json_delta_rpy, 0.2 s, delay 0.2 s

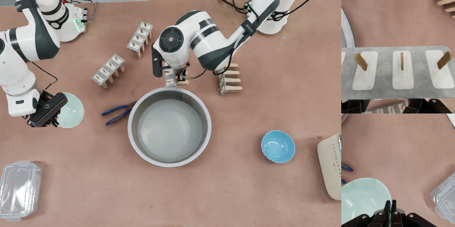R 576 -407 232, 25 0 -97, 80 -56 21, 7. L 331 65 169, -30 10 -95, -95 -3 30, 61. Camera 830 29 1042, -32 -2 -95, 2 100 -3

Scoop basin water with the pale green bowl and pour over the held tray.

{"right": {"position": {"x": -18.6, "y": -38.5, "z": -16.5}, "rotation": {"roll": 6.4, "pitch": -0.2, "yaw": -1.9}, "grip": 0.00}, "left": {"position": {"x": -45.5, "y": 18.2, "z": -20.3}, "rotation": {"roll": 6.4, "pitch": -2.1, "yaw": -1.4}, "grip": 0.24}}
